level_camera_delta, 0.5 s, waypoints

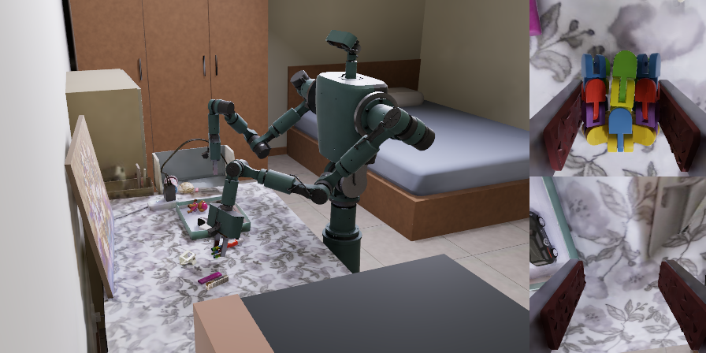R -212 737 2110, 0 100 1, -13 -1 99, 43. L -152 830 1552, -18 97 -19, -59 4 80, 36. Camera 872, 0 34 94, 100 0 0

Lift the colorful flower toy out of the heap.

R500500500500500500501 L478487525506530516485
